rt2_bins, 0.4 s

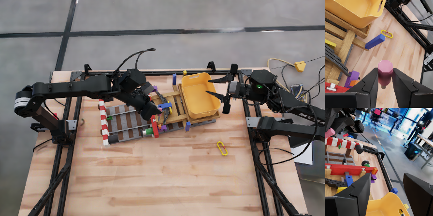R 115 -187 291, 29 94 -18, 89 -20 41, 35. L 35 16 244, -14 -74 -65, -73 -37 58, 14. Camera -315 -10 1017, 43 1 -90, -1 -100 -1

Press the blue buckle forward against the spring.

0 128 128 128 128 128 128 140 138 125 117 121 107 123 255
